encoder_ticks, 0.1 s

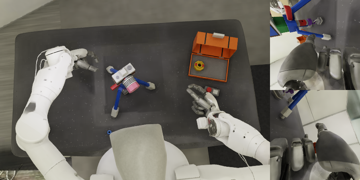R joints 32 -89 19 121 11 -18 16, 397 -246 158, 57 82 3, -44 27 86, 51, tips -53 -67 198, -50 -126 197, -23 -77 97, -4 -81 91, 15 -88 82. L joints 95 -36 -22 56 -37 38 -9, 549 160 146, -41 -58 -70, 81 11 -57, 58, tips -50 65 200, -50 135 199, -21 75 100, -1 76 94, 18 83 84. Camera 75 26 1538, 24 -2 -97, -10 -100 0
2411,1032,2269,3421,2176,1840,2228,51,-53,-67,198,-50,-126,197,-23,-77,97,-4,-81,91,15,-88,82,3124,1639,1797,2689,1624,2484,1944,58,-50,65,200,-50,135,199,-21,75,100,-1,76,94,18,83,84

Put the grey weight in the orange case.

2411,1039,2271,3446,2238,1830,2245,53,-52,-67,198,-49,-126,197,-23,-77,97,-4,-81,91,15,-88,82,3124,1639,1797,2689,1624,2484,1944,58,-50,65,200,-50,136,199,-21,75,100,-1,76,94,18,83,84
